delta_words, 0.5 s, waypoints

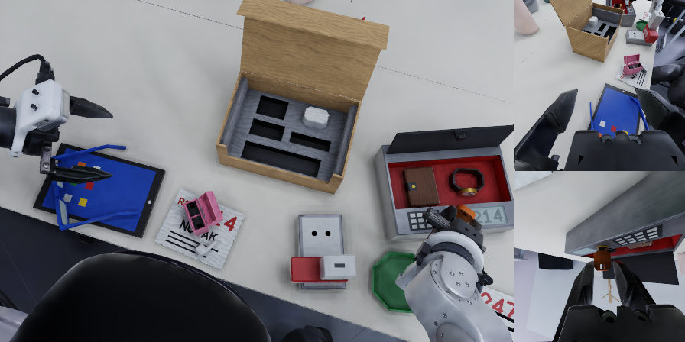R 269 594 131, 47 64 61, -79 0 62, 23. L -199 568 223, 82 56 5, 11 -8 -99, 82. Camera 669, 0 95 31, 100 0 0

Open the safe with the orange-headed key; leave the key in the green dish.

R left 3 down 2 near 2 cw 2 tipleft 1 close 23 L right 0
